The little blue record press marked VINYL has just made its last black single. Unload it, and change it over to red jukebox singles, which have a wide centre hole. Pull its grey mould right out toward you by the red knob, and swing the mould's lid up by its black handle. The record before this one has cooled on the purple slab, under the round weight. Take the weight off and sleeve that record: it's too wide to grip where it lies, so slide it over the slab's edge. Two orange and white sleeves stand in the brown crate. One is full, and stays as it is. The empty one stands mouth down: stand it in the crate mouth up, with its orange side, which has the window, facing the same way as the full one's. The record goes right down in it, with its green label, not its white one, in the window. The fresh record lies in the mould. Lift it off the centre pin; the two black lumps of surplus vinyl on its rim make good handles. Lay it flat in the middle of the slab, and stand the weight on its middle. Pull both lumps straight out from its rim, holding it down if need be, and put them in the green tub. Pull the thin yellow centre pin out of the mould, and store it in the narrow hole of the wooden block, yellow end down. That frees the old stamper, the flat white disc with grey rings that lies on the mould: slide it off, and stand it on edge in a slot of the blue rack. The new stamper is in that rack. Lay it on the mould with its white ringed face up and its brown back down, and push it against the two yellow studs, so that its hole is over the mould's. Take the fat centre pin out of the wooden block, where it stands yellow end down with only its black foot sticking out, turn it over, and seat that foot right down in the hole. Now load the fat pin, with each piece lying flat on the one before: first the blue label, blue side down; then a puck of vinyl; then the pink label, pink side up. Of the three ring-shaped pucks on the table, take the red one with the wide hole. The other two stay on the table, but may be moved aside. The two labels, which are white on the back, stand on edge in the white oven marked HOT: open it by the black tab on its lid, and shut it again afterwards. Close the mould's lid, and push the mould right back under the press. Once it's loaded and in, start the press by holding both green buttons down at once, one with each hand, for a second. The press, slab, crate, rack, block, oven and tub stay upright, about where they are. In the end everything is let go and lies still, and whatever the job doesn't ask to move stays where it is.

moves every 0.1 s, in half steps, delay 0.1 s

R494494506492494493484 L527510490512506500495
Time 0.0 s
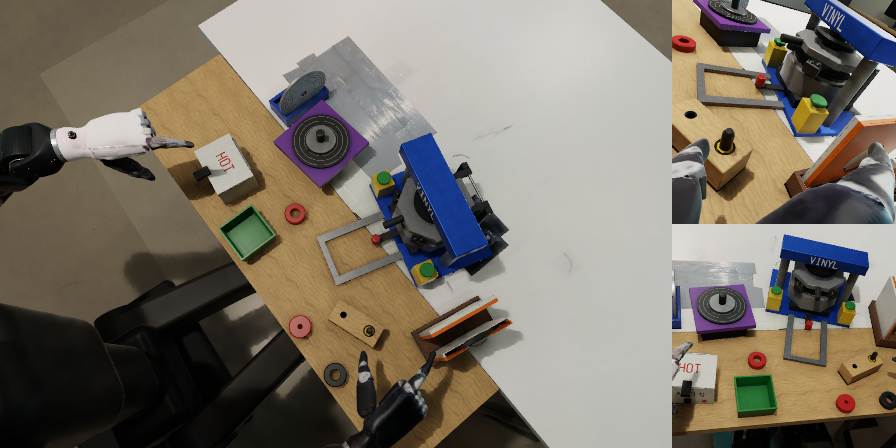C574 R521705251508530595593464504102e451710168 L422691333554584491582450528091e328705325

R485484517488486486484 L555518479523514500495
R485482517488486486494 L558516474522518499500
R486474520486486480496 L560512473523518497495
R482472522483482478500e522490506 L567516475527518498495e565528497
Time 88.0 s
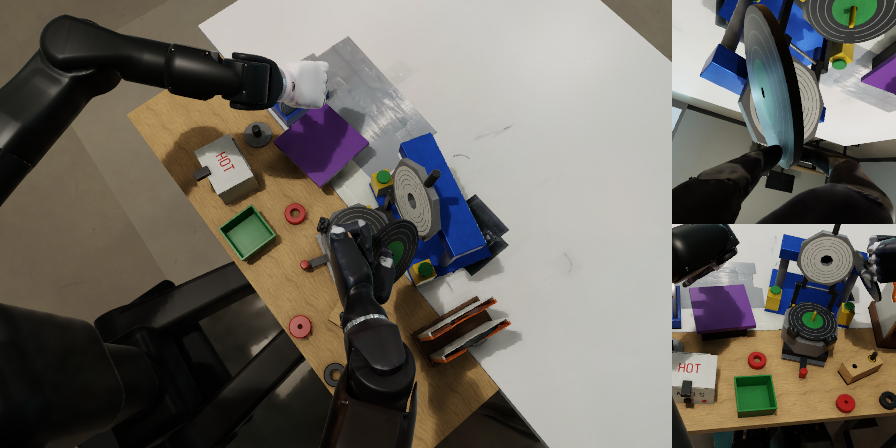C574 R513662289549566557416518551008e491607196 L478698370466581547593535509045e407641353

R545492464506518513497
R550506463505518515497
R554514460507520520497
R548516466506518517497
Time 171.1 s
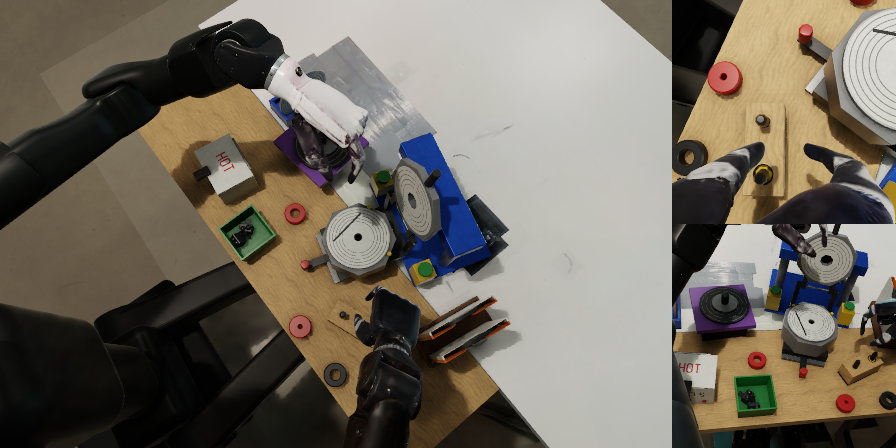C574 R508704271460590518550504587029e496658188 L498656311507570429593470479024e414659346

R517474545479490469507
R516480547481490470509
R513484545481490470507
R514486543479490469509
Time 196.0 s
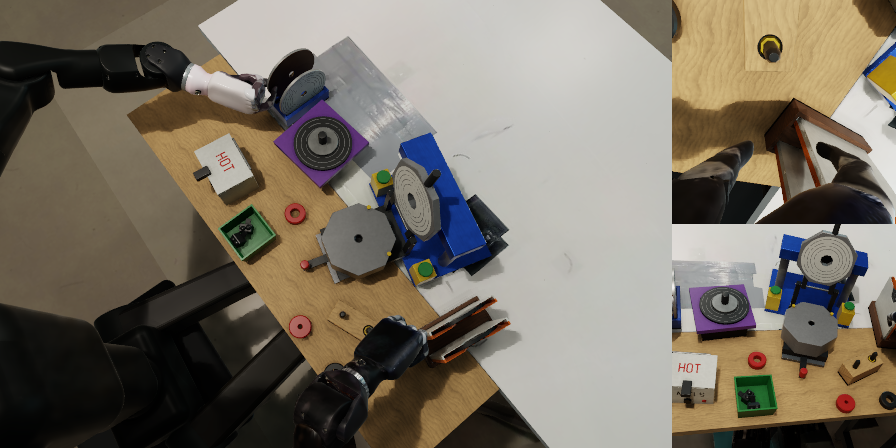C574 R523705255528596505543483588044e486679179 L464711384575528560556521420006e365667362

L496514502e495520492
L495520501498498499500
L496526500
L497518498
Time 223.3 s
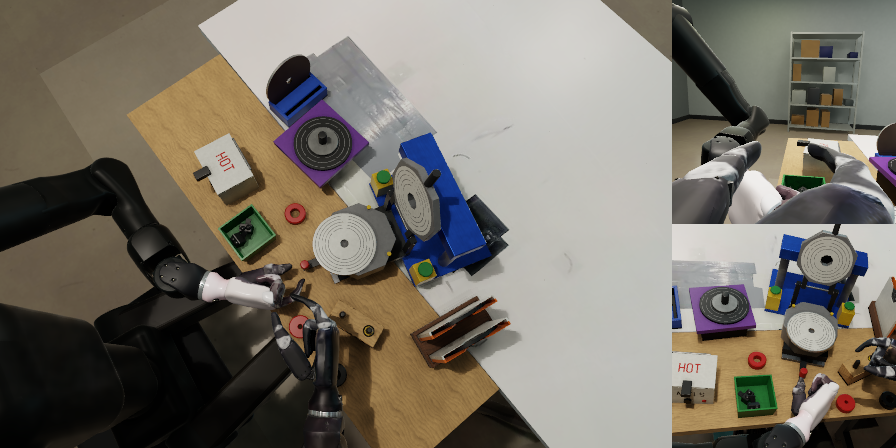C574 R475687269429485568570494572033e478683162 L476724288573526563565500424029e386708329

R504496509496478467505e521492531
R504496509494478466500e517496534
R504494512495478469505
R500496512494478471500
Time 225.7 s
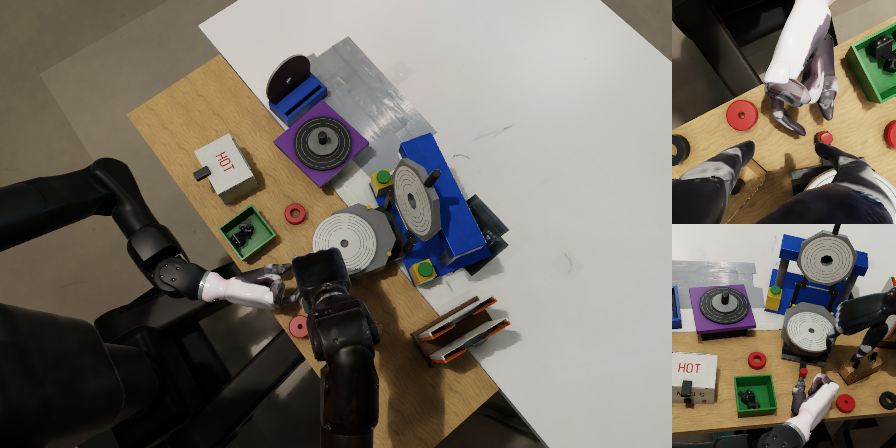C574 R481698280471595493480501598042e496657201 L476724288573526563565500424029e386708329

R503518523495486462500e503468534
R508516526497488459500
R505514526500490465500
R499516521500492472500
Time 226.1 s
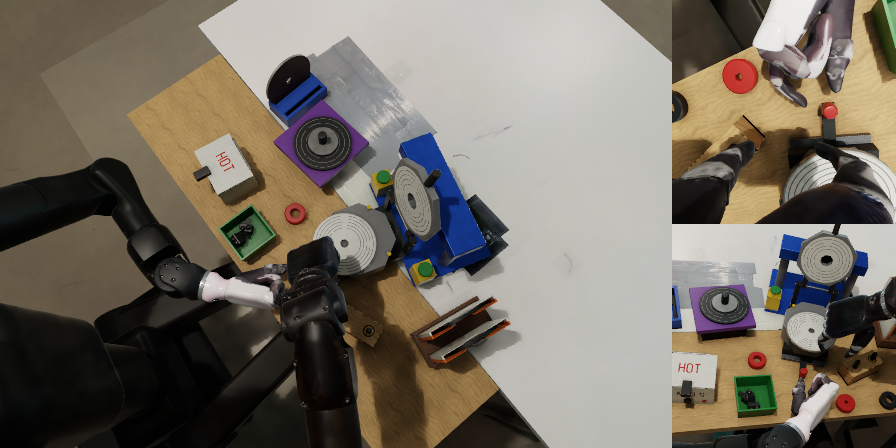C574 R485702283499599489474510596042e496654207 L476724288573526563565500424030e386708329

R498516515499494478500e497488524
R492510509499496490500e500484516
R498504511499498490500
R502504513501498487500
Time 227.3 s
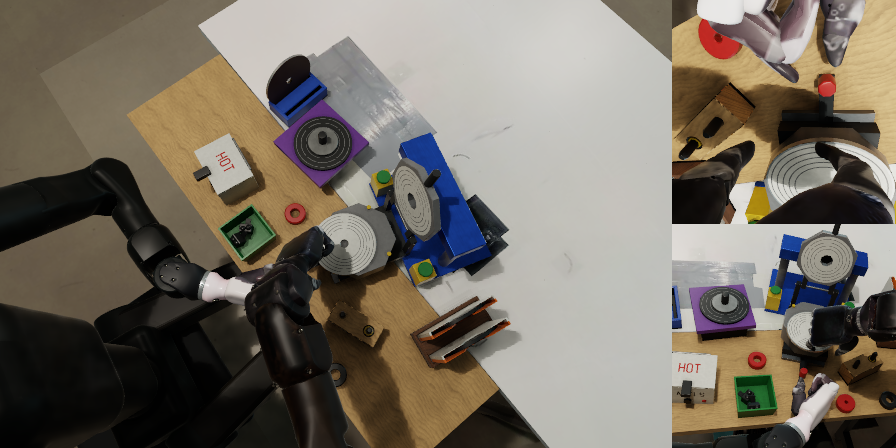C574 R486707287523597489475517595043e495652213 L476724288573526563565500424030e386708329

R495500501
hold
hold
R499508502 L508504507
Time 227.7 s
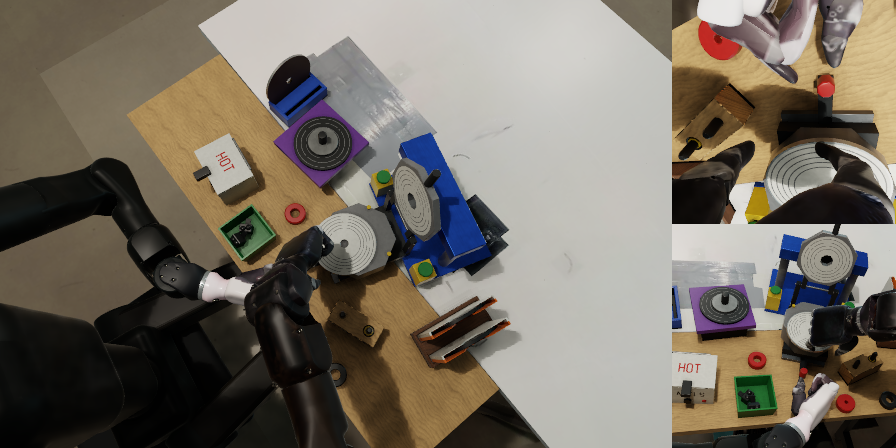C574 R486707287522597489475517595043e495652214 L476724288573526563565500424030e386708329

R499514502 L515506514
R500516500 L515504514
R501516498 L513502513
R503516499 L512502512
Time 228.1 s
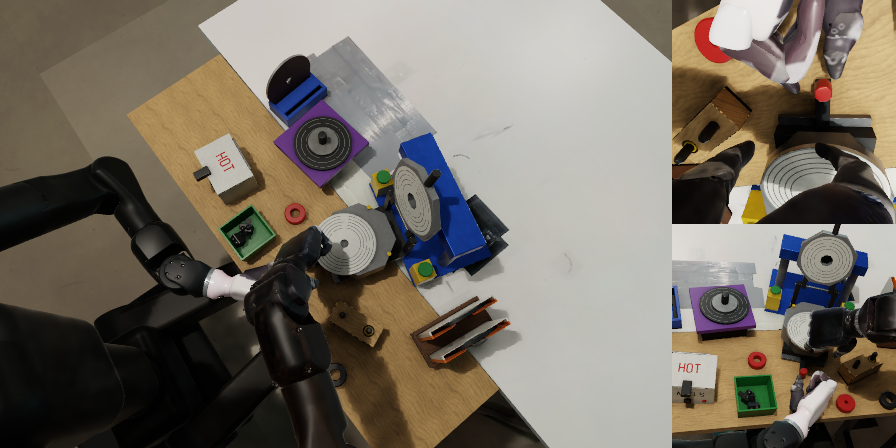C574 R486708287522597489474517595043e495653214 L478726290573526563566500424030e386707329

R502516501 L512502512
R500516500 L512502512
R500512500 L508500507
R501506498 L506500506
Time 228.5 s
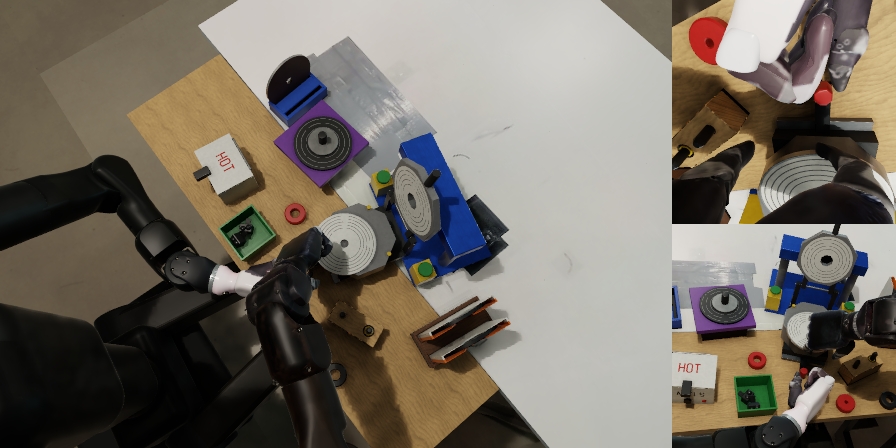C574 R486711288522597489474517595043e495654214 L480726292573526564566501425030e387707330

L508500507
L506500506
L502498504
L500498500498502499468
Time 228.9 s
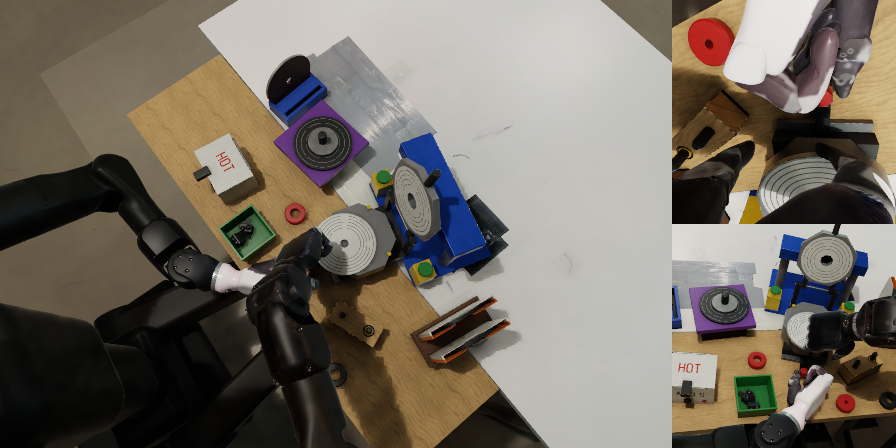C574 R486711288522597489474517595043e494654214 L481727293573526564566501425030e387706330

L500498500498502499468
L501500498498502499488
L501500498500500500488
L501500498500500500488
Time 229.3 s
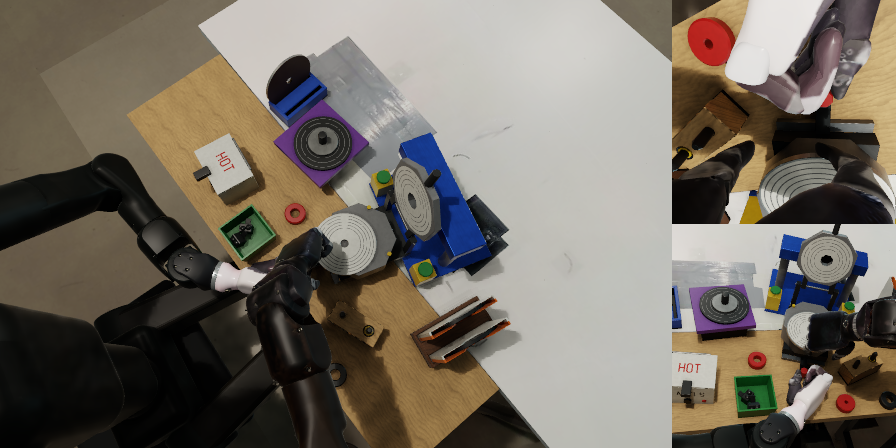C574 R486711288522597489474517595043e494654214 L481727293573526563565500424018e387706330

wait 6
R510500506
R520500510
R527498509
R524496510
R518494509
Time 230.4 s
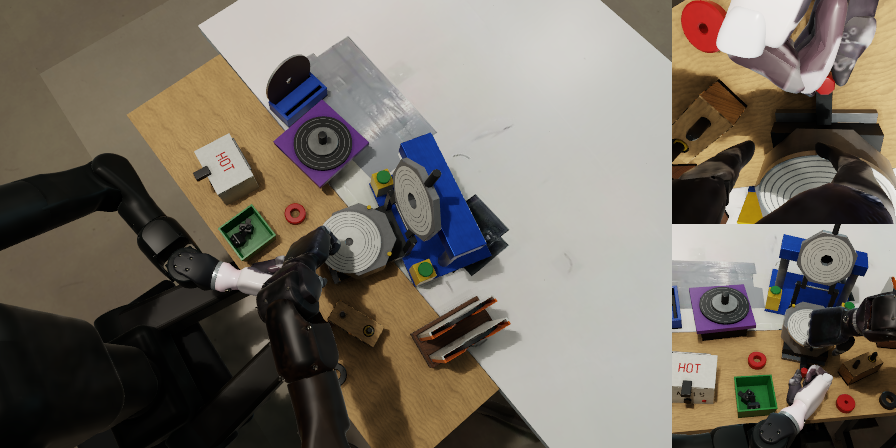C574 R490711289522597489475517595043e494654214 L481727293573526563565500424018e387706330

R514496508
R511496509
R509498508
R509498508e501480505
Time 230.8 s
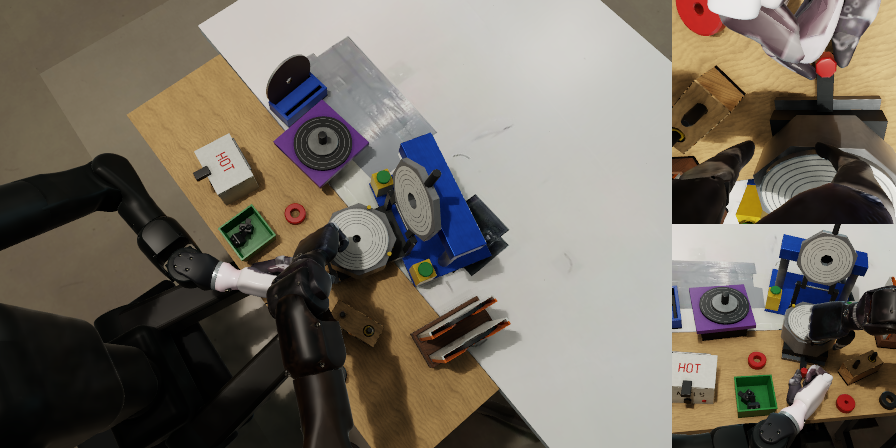C574 R493711290522597489475517595043e494653215 L481727293573526563565500424018e387706330

R512498507e502476508
R516496505
R514494504
R512496503
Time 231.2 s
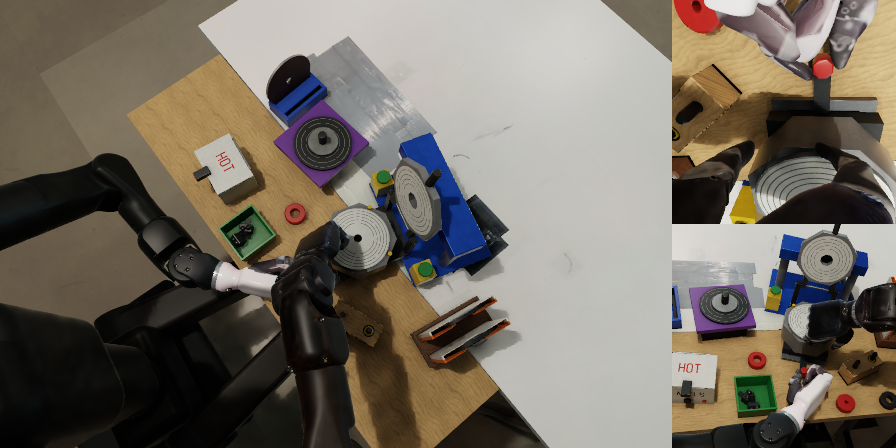C574 R493711291521597489472517595043e495651216 L481727293573526563565500424018e387706330

R511496502
R511496502
R511496502
R510496503
R510496503
R511496502
R506494501
R501492498
R497492498
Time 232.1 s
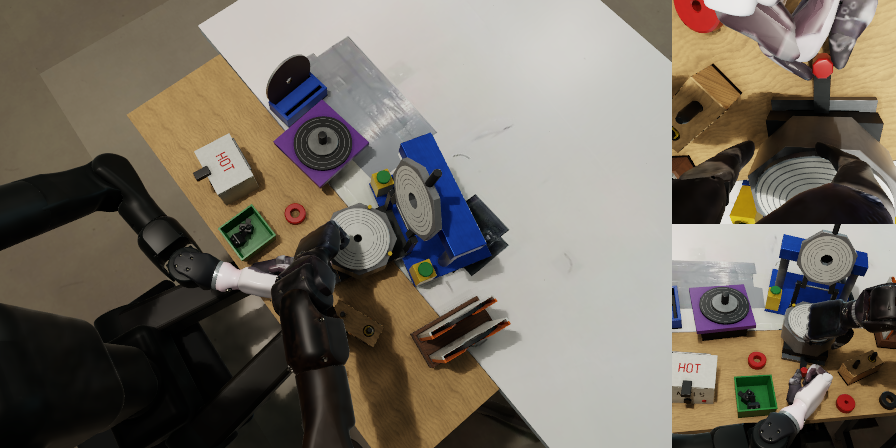C574 R493711291521597489474517595043e495651216 L481727293573526563565500424018e387706330

R491492495
R498494499
R510496503
R515496507e501482505
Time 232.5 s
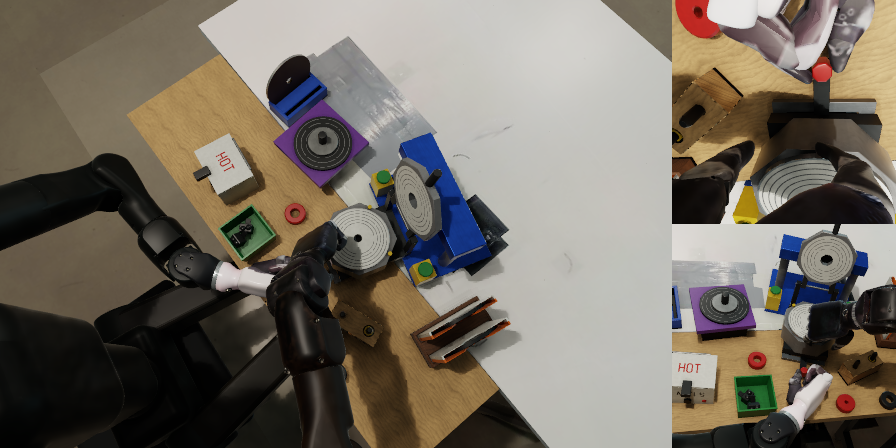C574 R493711290522597489474517595043e495650216 L481727293573526563565500424018e387706330

R515496507e501480505
R510494503
R503494502
R503496502
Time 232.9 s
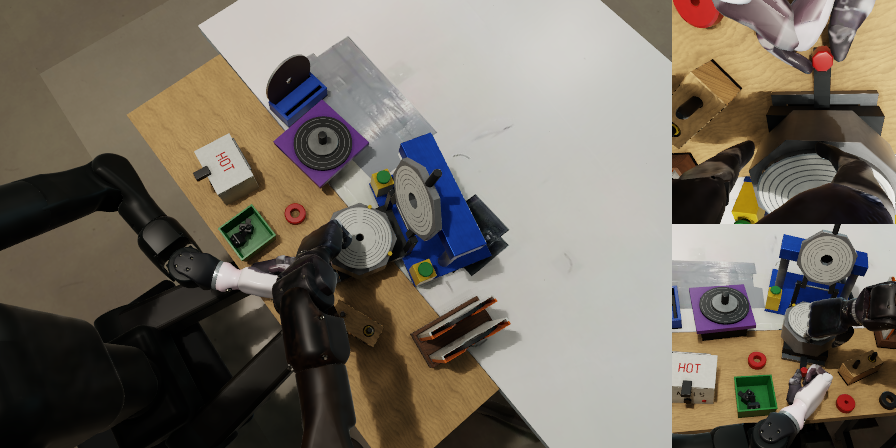C574 R494711291522597489474517595043e495648216 L481727293573526563565500424018e387706330

R503496502
R503496502
R502496501
R502496501
hold
R494494499
R487490495
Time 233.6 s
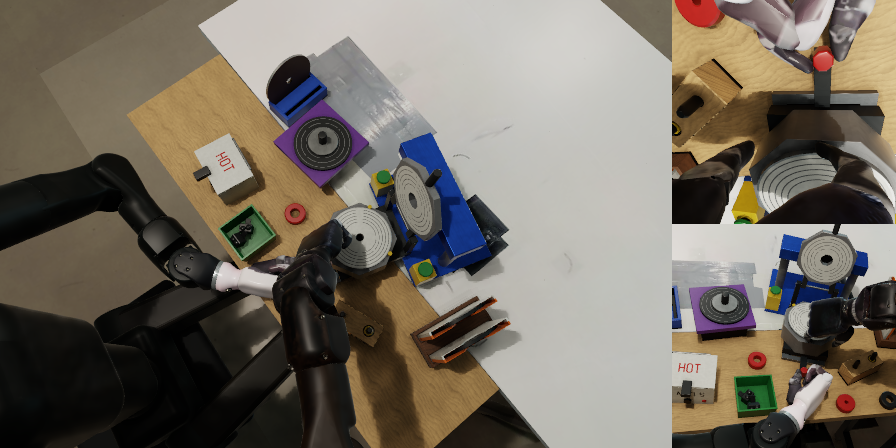C574 R494711291522597489474517595043e495648216 L481727293573526563565500424018e387706330

R490476494 L500500500500500500524
R492462493 L500500500500500500524
R512460472507492492500 L478492482500500500514
R527464451514486485500 L457484463
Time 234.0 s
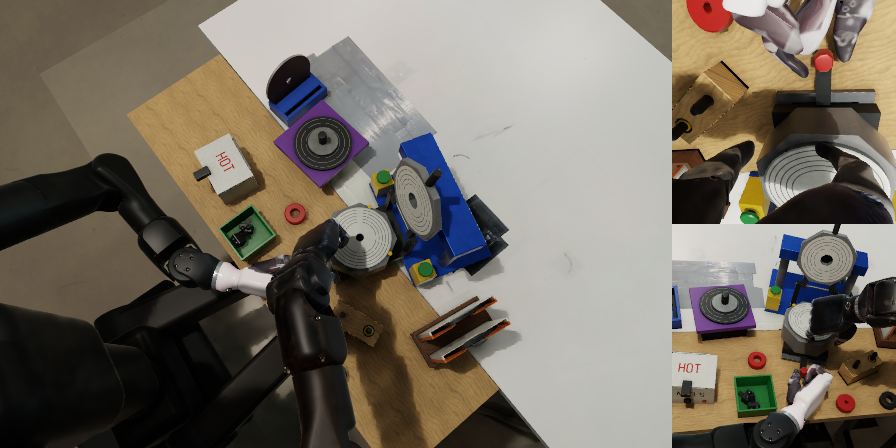C574 R493705290524597491472516595043e496645212 L480726293572525564566500425030e387706330

R540476429516486481496 L465490465
R544488419516488481500 L484502484
R534498432510492487500 L497502498
R528506433511490486500
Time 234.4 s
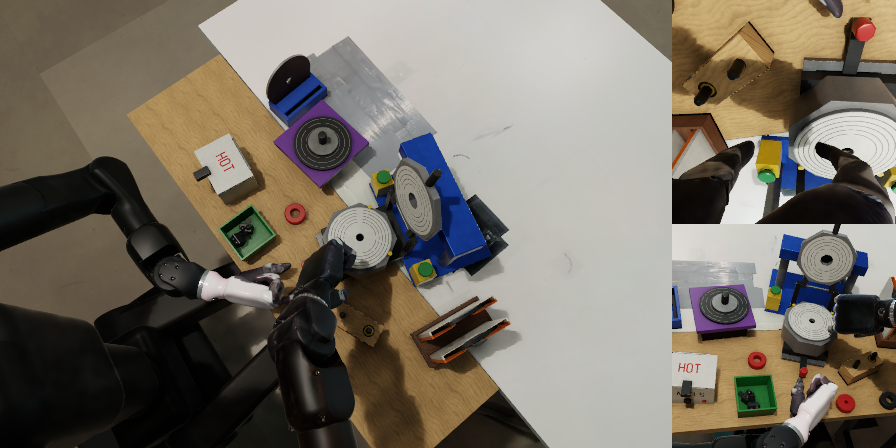C574 R500700279537593505465509593043e498643197 L475725289573526563565500424030e385708329

R528508433517484480500
R523522427517484480495e489510398
R524530426516486481495e484516402 Le508492507
R518530431517484480495 Le509490508
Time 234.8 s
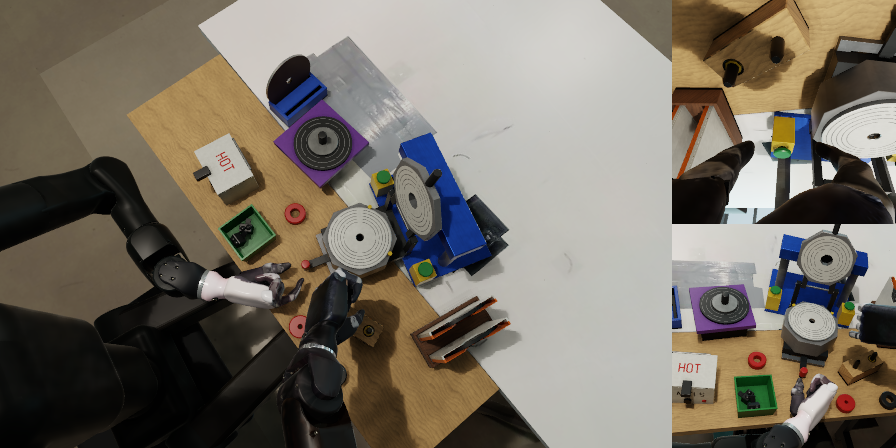C574 R505700271550583525452503588040e496645181 L475725289573526564566501425030e385707329

R518532434517486480500
R514542434516486481500
R511544439516486481500
R504552451514488485500
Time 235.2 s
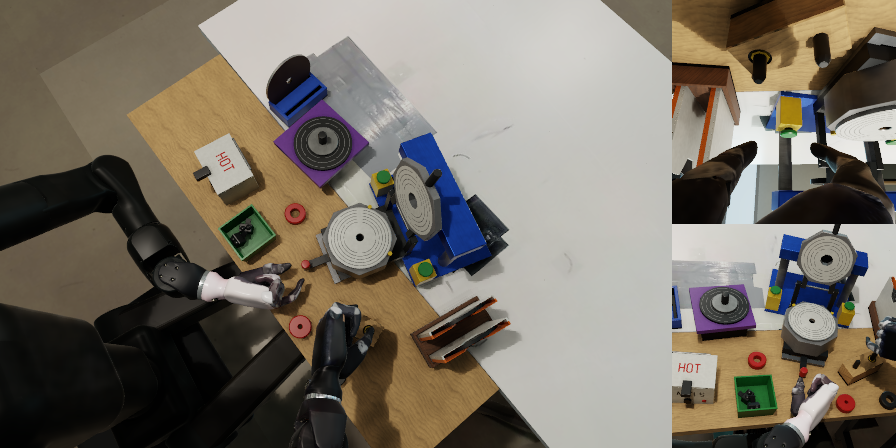C574 R508702263559567545441499580037e492650167 L475724289573525563565500424030e386707330

R498556461510490487500
R492552474508490491500
R490544482506492494500e477554477
R491536488505494496500e476554478
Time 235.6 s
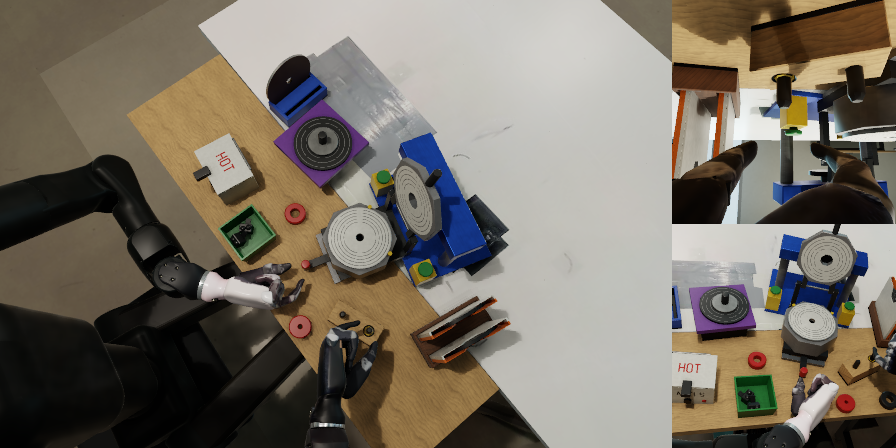C574 R509708259563556554435500576037e489657161 L475724288573526563565500424030e387707330

R487536490505496499500
R486538489505496499500
R487530495505494496500
R489526496505494496500e478546487 Le508492507
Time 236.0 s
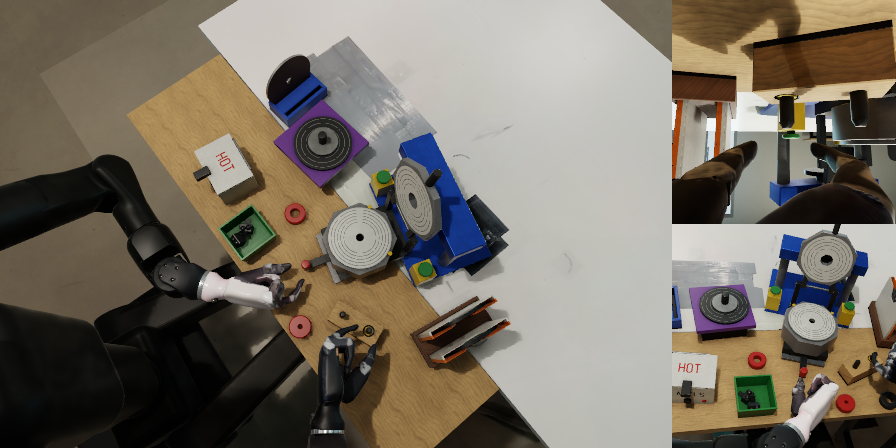C574 R508712257563551559432500573037e485664159 L475724288573526563565500424030e387706330

R490520497504496498500e476544486 Le508492507
R491522492
R488520493
R492508498
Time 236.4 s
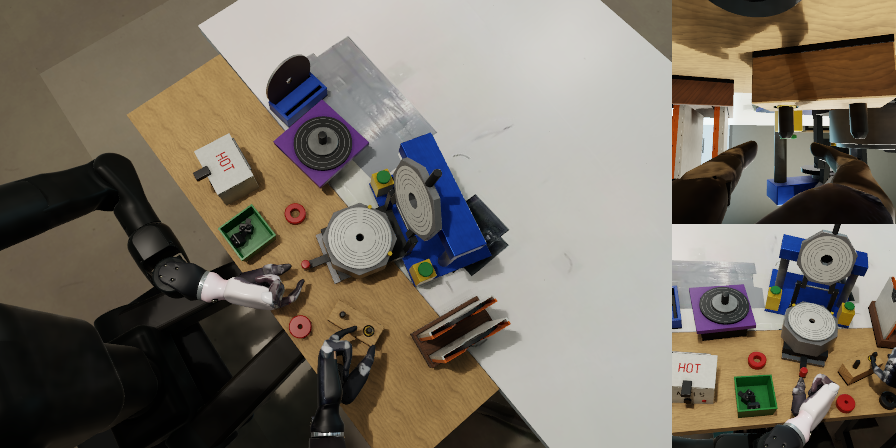C574 R508714257563549561431499572037e483669158 L475724288573526563565500424030e388706330

R493504500
R493504500
R496504500
hold
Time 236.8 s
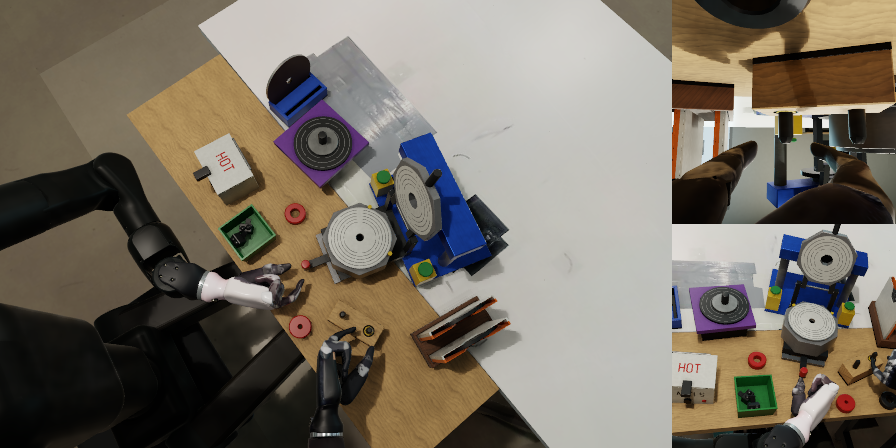C574 R507715257563549560431499572037e483669158 L475724288573526563565500424031e388706330

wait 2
R509506508
R517512515
R521516520
R521514524e493534519
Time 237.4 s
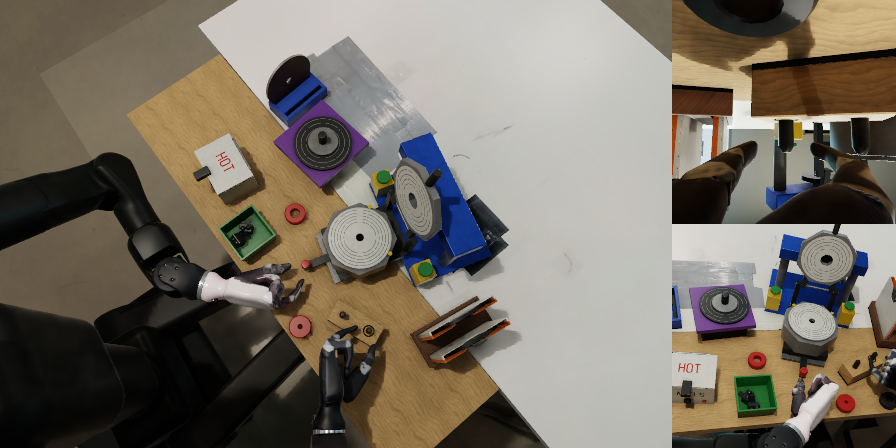C574 R509717258563549560431500572037e483671159 L475724288573526563565500424031e388706331

R515510521e490534513
R506510513
R496514502
R497506501
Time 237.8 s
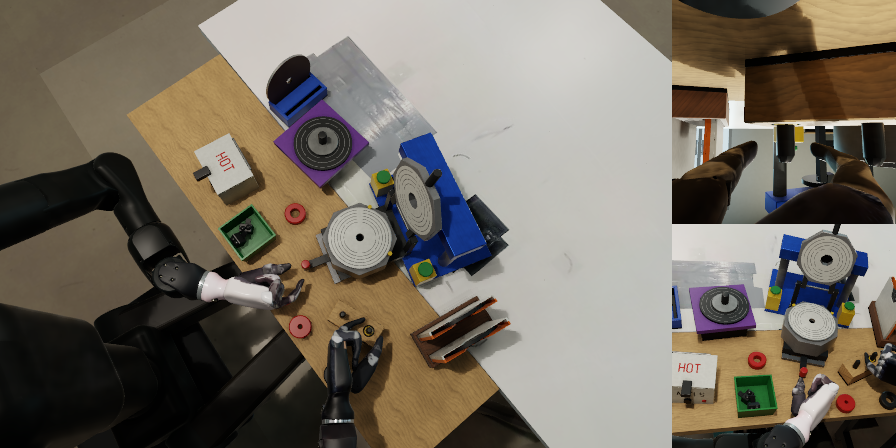C574 R512718261563549561431499572037e482675162 L475724288573526563565500424031e388706331

R500502500499500502466
R500500500500500500466
R500500500500500500494
R500500500500500500494
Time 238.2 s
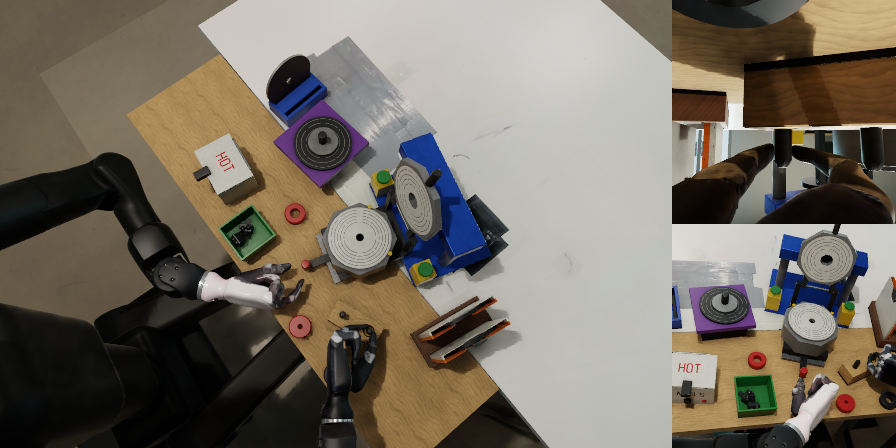C574 R512719261563549561431499572011e482675161 L475724288573526563565500424031e388706331

R500500500500500500494
R500482500
R502464501
R503452499
R504444500e502480485
R505444499e502480485
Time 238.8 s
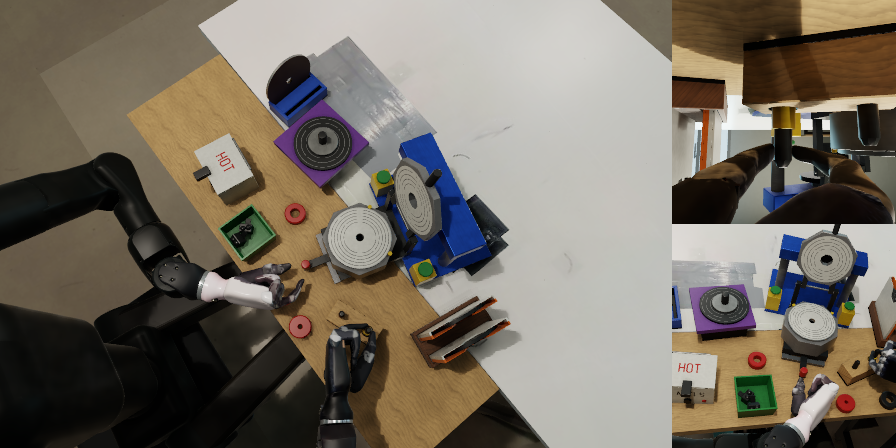C574 R511712262562550561430499572011e483672160 L475724288573526563565500424031e388706331

R504448498
R503470495
R507482497
R505494499
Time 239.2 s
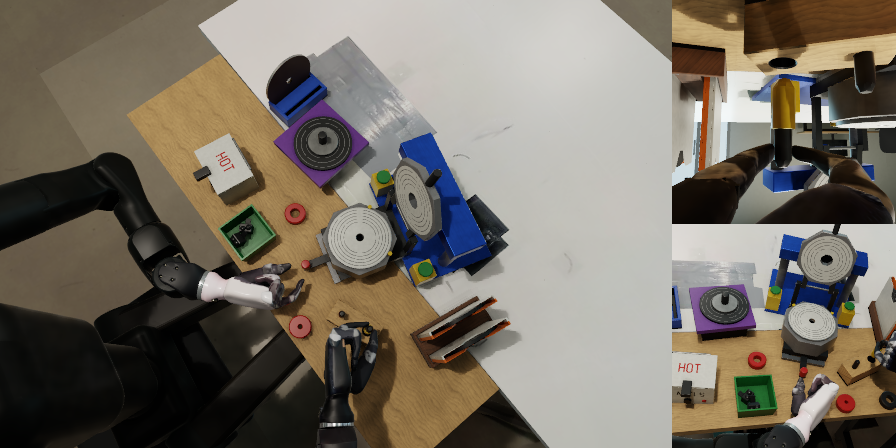C574 R511706262562549561430499572011e483669159 L475724288573526563565500424031e388706331

R503498499
hold
R503498499
hold
hold
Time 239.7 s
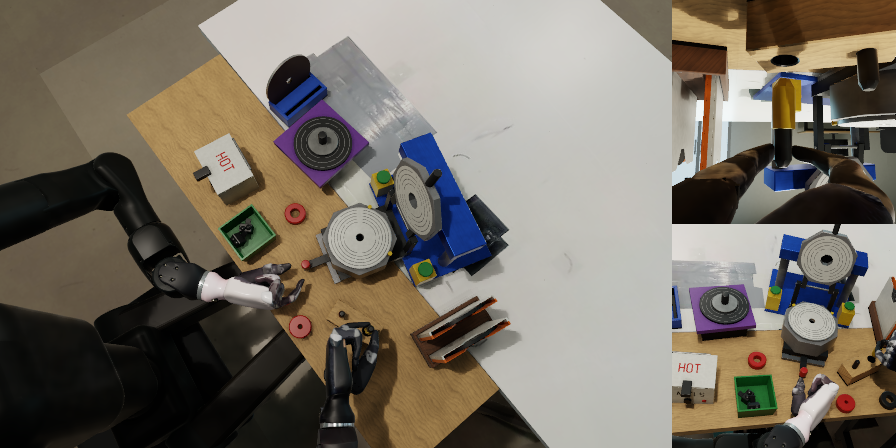C574 R512706262562549561431499572011e484669159 L475724288573526563565500424031e386705332

R493492508505506508494 L483484518492502498500
R485484517510512515494 L465466535486504496500
R478482522510512515494 L460460544487504495500
R471486525509510517494 L461458546487502495500
R471486529511510521494 L459456545484504495500
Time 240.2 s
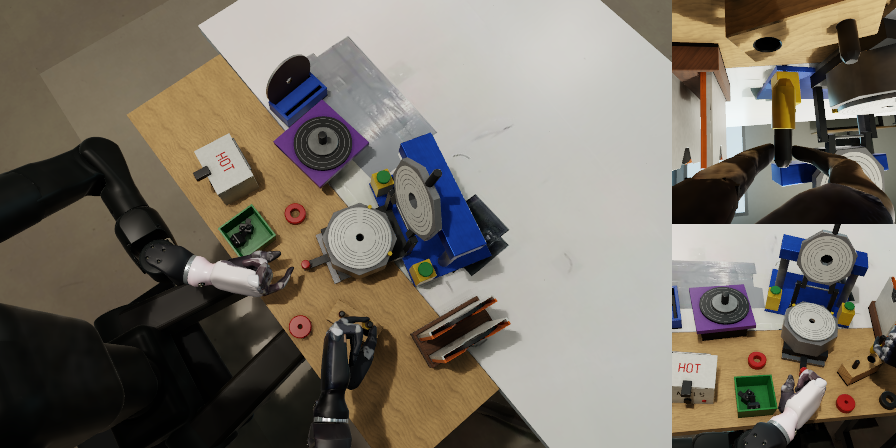C574 R510702264563552557439489578011e484671160 L469717295575529559564491423031e380701339

R471482529511510521494 L458452547483504494500
R477488523508506514494 L471466536489502496500
R477488523508506514494 L474466536489502496500
R477486523509510520494 L470458538484504495500e440476527
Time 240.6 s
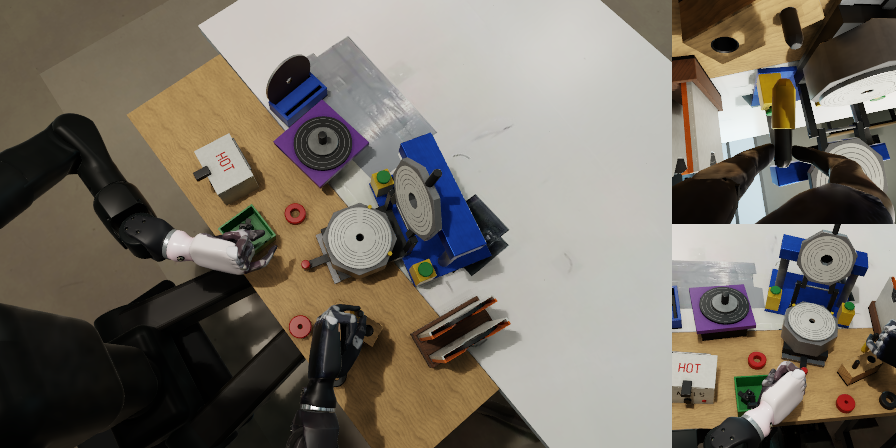C574 R506700268561557555447478582011e484674163 L463710302577533554561481423031e370695347

R471480529511510521494 L465446547484506492500e427472529
R472478532511508521494 L465448551481504493500
R471478534510506522494 L465448551481504493500
R473476533510508522494 L467444550481504493500
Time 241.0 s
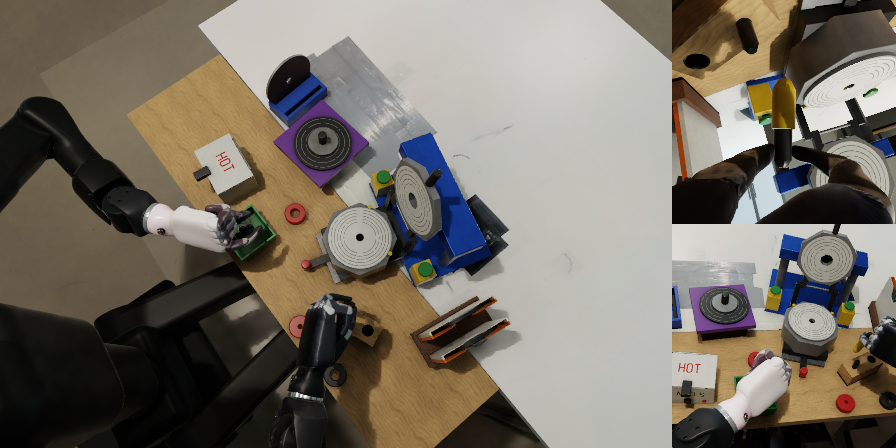C574 R502697272556563554458466584011e484677167 L457700311581537545557467425031e359689352

R473474533512508523494 L470442547481504493500e432468513
R470472535511506525494 L471440545479504492500e431476506
R471474534510504522494 L471448541479504492500
R468470537511504525494 L471446536476506493500
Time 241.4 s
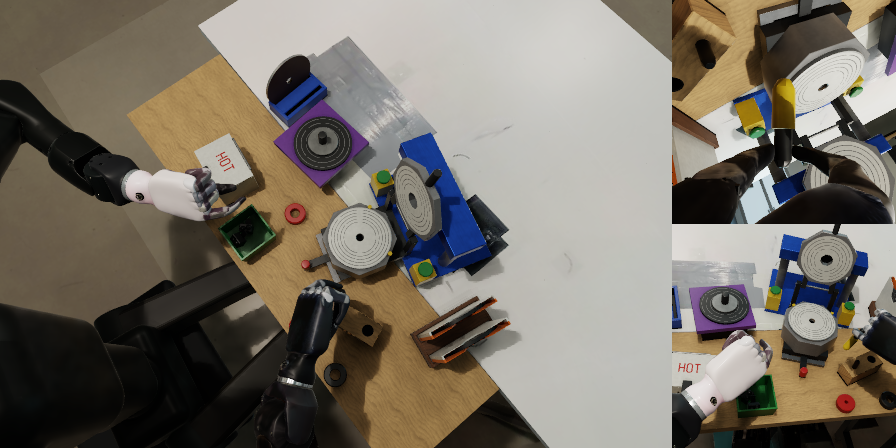C574 R497693277548569554469456584011e485680173 L452688319584540536553452430031e349681355

R466468541511504532494 L474436531472508492500
R476474532508502521494e495526539 L483454520483506494500e462494494
R475470534508500521494e493528543 L485452517484506492500e466508487
R466474538508502533494 L480446514469510493500
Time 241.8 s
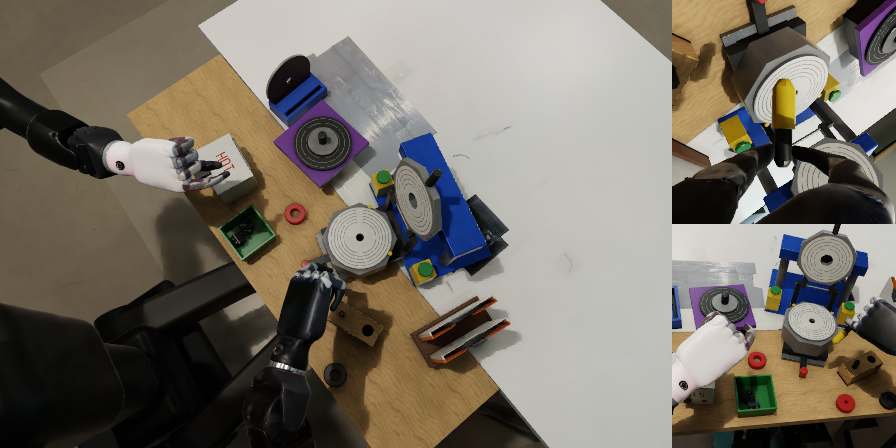C574 R494688283537574556481447583011e485682181 L448678324587541525547439437031e342675357

R460470544510500538494 L481436516466510491500
R461462546511498537494 L482432519468510490500e475484499
R466460545509496536494 L484434516467512492500e479494497
R466462545507494535494e490520564 L485436514467510492500
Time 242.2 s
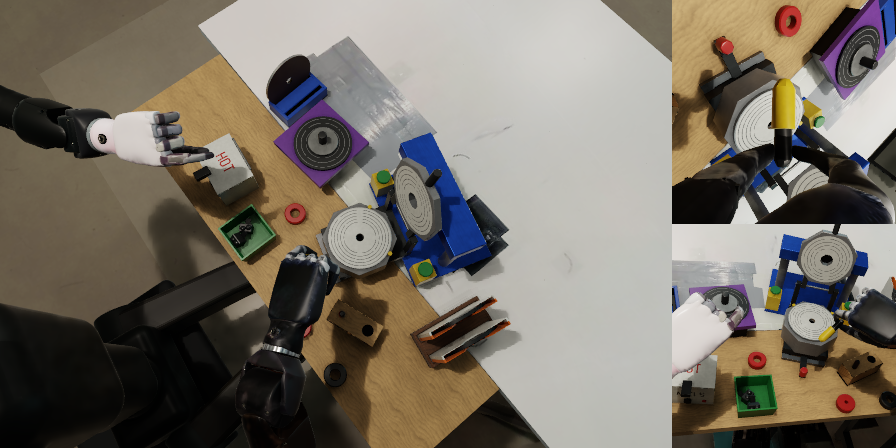C574 R486683289515579559496441581011e485685190 L445664326591541507539421452031e338674356

R469462544507494535494e487522564 L497450493468510495500
R461466546507490539494 L508464467467512497500
R463470543505488538494 L518478439467514497500
R473466542506490534494 L524486426466512498500e562586474
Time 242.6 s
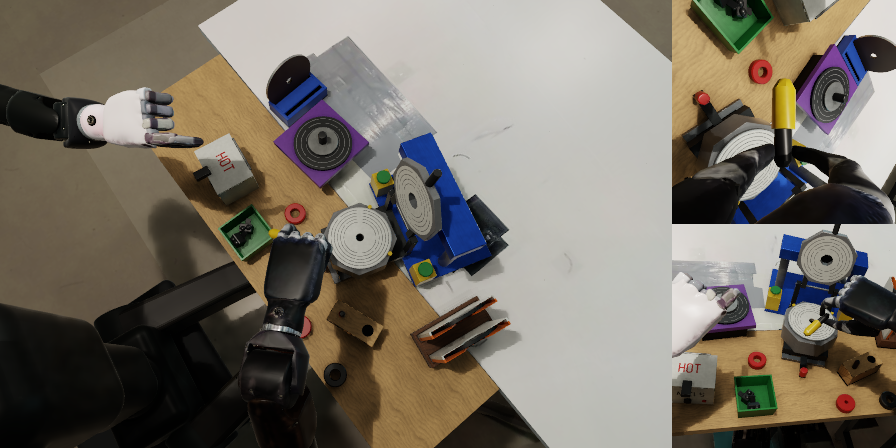C574 R479678296491579561506439579011e484686200 L446657323592539493535412469031e340676355

R483476529504494521494e489510542 L517492445478510498500e546572474
R481478528504492521494e485512545 L506490474489506496500
R471476534505486531494 L500494496
R466474541503482534494 L499498497
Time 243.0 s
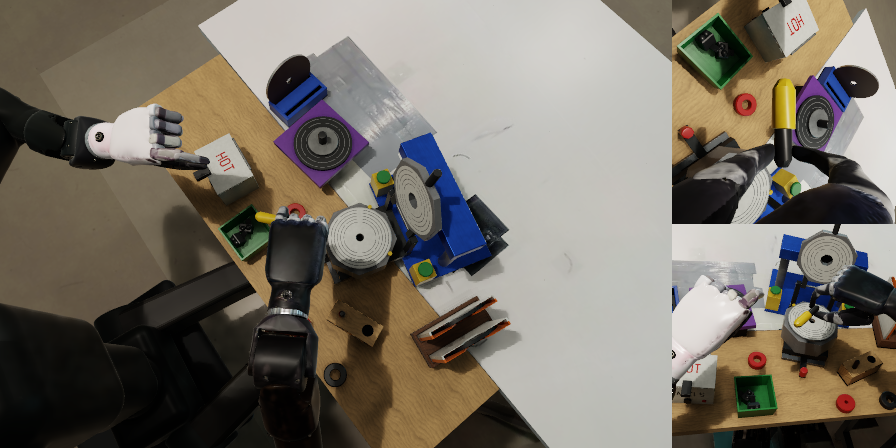C574 R475673302473574561513440579011e482686208 L448656317591538486534409477031e346685352

R471470541504482533494 L499500495e503520488
R471468541504480533494 L499500495e502524485
R471468541505480531494
R483478529503488518494
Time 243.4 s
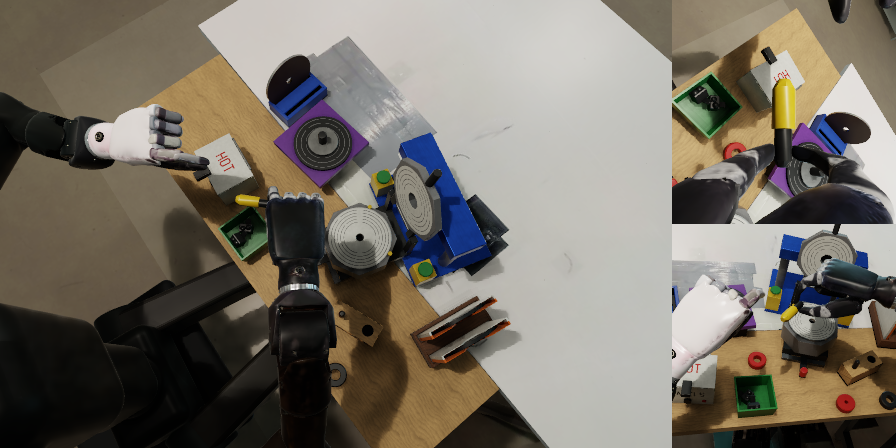C574 R470668308449565557515442580011e482685215 L448656316591538485534409477031e346687351

R485480526502488515494
R481480524503486518494
R485482526503486518494 Le503518488
R486486520502490513494 Le503518488
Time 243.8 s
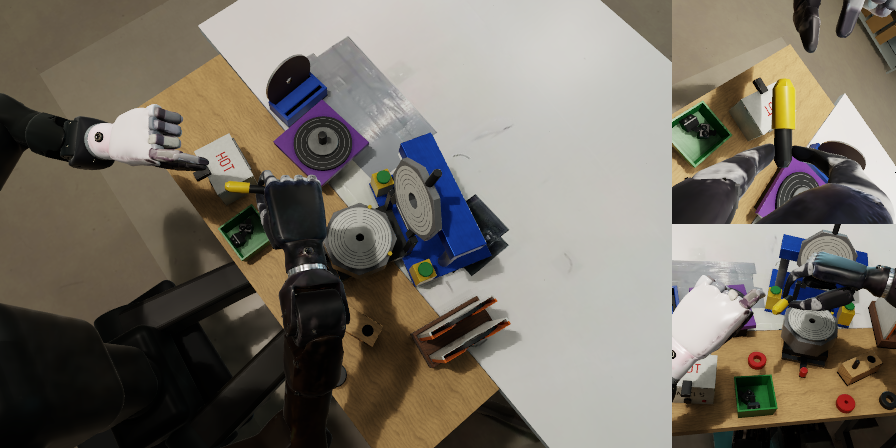C574 R467665311438558553514442581011e481683220 L448656316591538485534409477031e346688351

R489488519503492511494
R488488516503492511494
R491490515501492510494
R489490514502492508494
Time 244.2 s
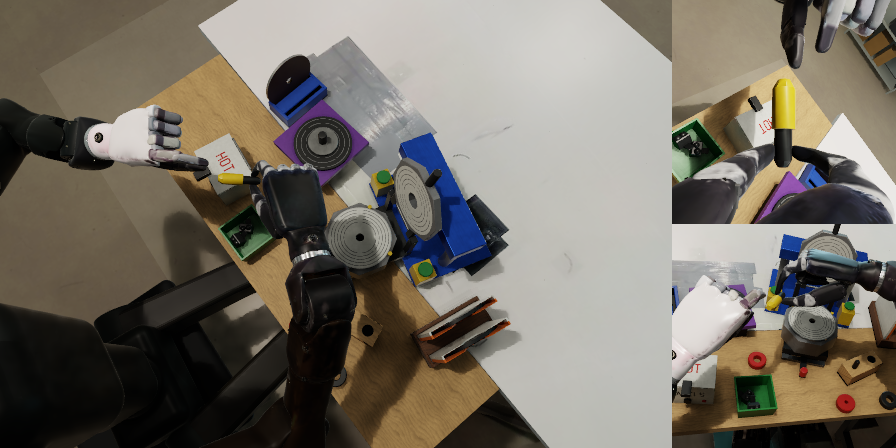C574 R465664314431553549514443581011e480682223 L448656316591538485534409477031e347690350

R489490514502492508494
R490490513502492508494
R495494509501496505494
R497498505 Le501510494
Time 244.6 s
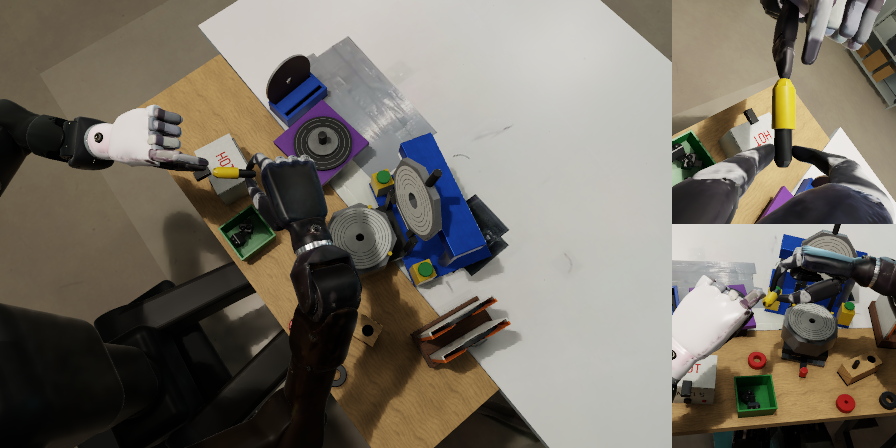C574 R463662316426549546512442581011e480681226 L448656316591538485534409477031e347690350

Le501510494
hold
hold
hold
